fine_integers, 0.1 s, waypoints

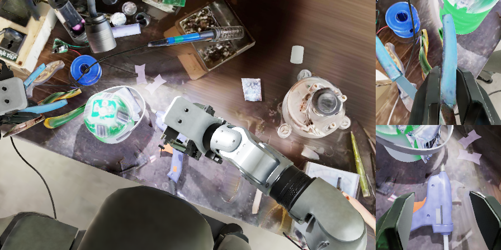R 242 66 67, 9 67 -74, 99 -15 -1, 53. L 162 304 88, 34 -53 -78, -81 -58 4, 13. Camera 111 -7 1017, 14 6 -99, 39 -92 0
24164,6645,6716,-19389,-16608,-7410,5335,16226,30369,8800,23924,-12149,8188,1338

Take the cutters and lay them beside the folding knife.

24302,7353,5316,-19475,-16767,-7249,5440,16257,30815,6600,24086,-12078,8345,0
